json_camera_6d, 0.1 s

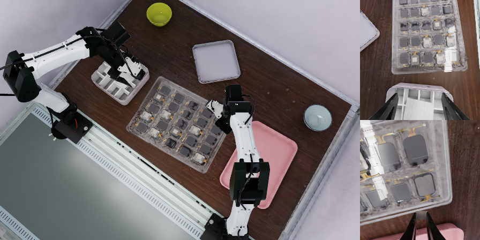R 187 12 1160, -1 18 98, 67 -73 14, 15. L -177 -161 1106, 49 49 72, -54 82 -19, 64. Camera 1175, 0 -28 -96
{"right": {"position": [0.187, 0.012, 1.160], "rotation": [-0.745, -0.657, 0.116, 0.667, -0.732, 0.138], "gripper": 0.015}, "left": {"position": [-0.177, -0.161, 1.106], "rotation": [0.687, 0.294, -0.664, -0.537, 0.821, -0.192], "gripper": 0.064}}

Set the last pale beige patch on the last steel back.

{"right": {"position": [0.178, -0.010, 1.160], "rotation": [-0.828, -0.551, 0.105, 0.561, -0.813, 0.157], "gripper": 0.011}, "left": {"position": [-0.187, -0.147, 1.101], "rotation": [0.670, 0.291, -0.683, -0.575, 0.786, -0.229], "gripper": 0.064}}
